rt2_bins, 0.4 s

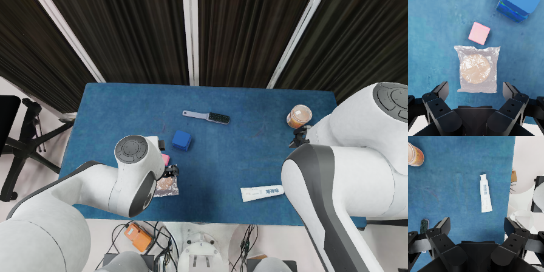R 335 -240 322, 1 0 -100, -100 -3 -1, 85. L 319 158 111, 0 -1 -100, 17 -99 1, 85. Camera 181 7 883, 36 0 -93, 4 -100 2

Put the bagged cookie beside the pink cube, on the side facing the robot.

0 128 128 128 128 128 128 0 128 128 128 128 128 128 1
